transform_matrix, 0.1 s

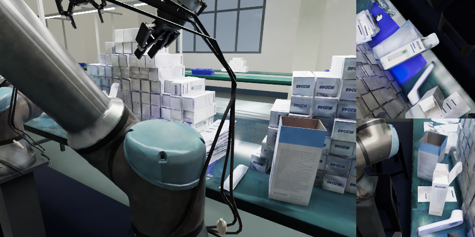R 260 -44 339, 0 71 -71, 100 0 0, 49. L 261 190 427, 16 -16 -97, -75 62 -23, 81. Camera -245 -486 347, 80 53 -29, 55 -84 0
right matrix: 0.003 1.000 -0.001 0.260 0.706 -0.001 0.709 -0.044 0.709 -0.003 -0.706 0.339; gripper: 0.049
left matrix: -0.638 -0.753 0.160 0.261 -0.770 0.617 -0.163 0.190 0.024 -0.228 -0.973 0.427; gripper: 0.081

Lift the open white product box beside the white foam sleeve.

right matrix: 0.002 1.000 -0.001 0.260 0.706 0.000 0.708 -0.044 0.708 -0.002 -0.706 0.339
left matrix: -0.332 -0.940 0.080 0.260 -0.917 0.302 -0.261 0.140 0.222 -0.160 -0.962 0.427; gripper: 0.082
